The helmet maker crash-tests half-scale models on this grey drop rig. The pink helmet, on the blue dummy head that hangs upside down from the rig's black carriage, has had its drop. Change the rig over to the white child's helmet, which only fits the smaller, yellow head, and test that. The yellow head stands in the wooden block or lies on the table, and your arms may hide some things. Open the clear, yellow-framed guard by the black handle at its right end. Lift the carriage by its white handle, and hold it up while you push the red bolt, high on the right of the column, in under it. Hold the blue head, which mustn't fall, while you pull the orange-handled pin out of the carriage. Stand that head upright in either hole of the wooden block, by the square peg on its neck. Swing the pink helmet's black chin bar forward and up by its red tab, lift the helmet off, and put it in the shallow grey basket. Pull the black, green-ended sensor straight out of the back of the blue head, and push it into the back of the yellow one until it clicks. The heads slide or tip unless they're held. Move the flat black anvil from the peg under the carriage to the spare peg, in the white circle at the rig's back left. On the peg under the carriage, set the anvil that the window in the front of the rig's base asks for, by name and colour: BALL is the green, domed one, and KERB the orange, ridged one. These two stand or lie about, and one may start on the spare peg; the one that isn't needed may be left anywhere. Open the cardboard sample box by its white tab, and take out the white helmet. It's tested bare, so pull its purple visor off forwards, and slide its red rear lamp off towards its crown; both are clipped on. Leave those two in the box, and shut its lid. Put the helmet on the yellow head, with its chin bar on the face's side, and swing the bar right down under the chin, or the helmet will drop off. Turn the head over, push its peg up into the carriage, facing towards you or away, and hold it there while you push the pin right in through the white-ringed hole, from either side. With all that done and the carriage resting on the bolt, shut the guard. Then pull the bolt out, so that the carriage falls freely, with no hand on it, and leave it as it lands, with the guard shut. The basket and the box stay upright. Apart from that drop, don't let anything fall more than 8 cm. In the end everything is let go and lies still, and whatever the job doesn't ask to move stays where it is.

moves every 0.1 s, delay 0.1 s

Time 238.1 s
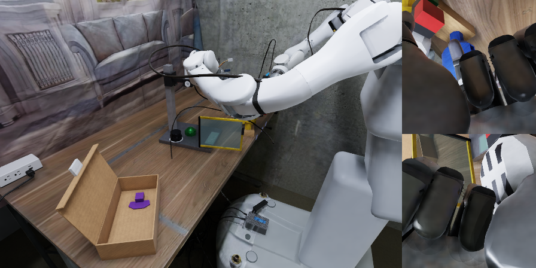C531 R555603481416553510515505599069e666510531 L536594479511599490517508598044e528550377

R501509502
R501507500
R500506500
R500505500
R500504500
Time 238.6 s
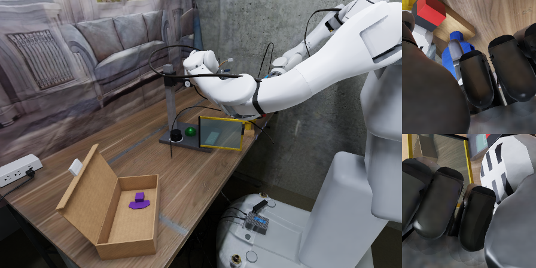C531 R555606481416553509515505599069e663510532 L536594479511599490517508598044e528550377

R501504501
R502504501
R502504501
R502504501
R502504501
R502504501
R502504501
R502504501
R502504501
R502504501
R503504501
R503504501
R502504501
R502504501
R502504501
R501503501500500499507 L510509503502498499500
R500501500 L518517505504496498500
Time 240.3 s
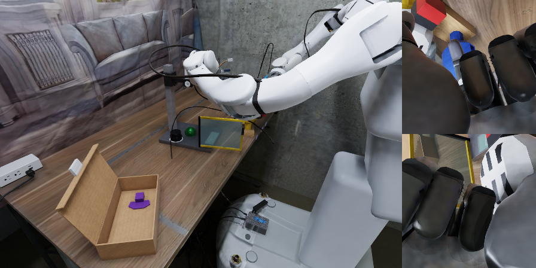C531 R555606481416553509515506599069e663510532 L536595480511599491516507598044e529552376

L516514502503497498500
R501502500 L511513501502498498500
R501502500 L508513503503498499500
R501502500 L509516502
R501502501 L508513501502499499500
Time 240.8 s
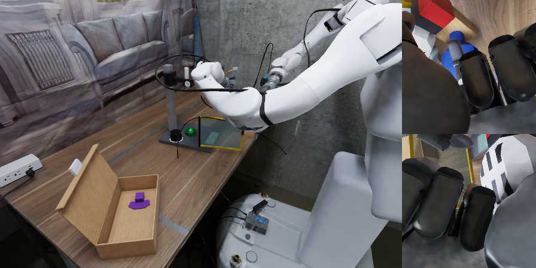C531 R555606481416553509515506599069e662510532 L542603480513599496513503599044e533558372

R501502501 L505506501
L504505501
L501506501
L501507500
L502507500
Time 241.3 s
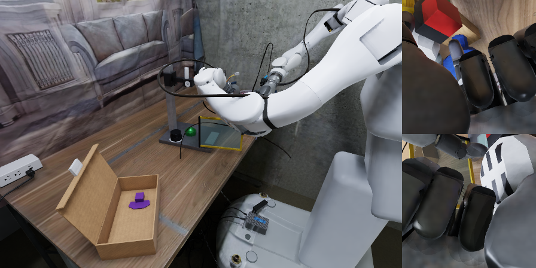C531 R555606481416553509515506599069e662510532 L543607481514599497512501599044e535560372

L502507501
L502508501
L502505500
L502502500
hold
